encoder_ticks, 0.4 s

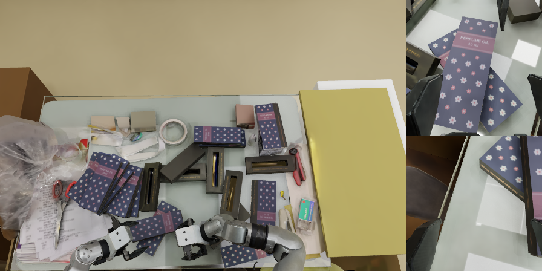R joints -52 -32 64 -15 29 42 37, 163 62 70, -21 66 -72, 97 24 -6, 75. L joints 27 82 1 -14 -45 -9 -45, 186 178 111, 33 -73 -60, -91 -41 1, 68. Camera 77 8 1117, 38 -2 -92, -2 -100 1
1462,1688,2780,1872,2375,2526,2463,75,2353,2978,2054,1894,1540,1946,1537,68

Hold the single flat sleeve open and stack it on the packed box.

1583,1414,2746,1728,2353,2373,2491,75,1952,2874,1764,1581,1509,2455,1860,69
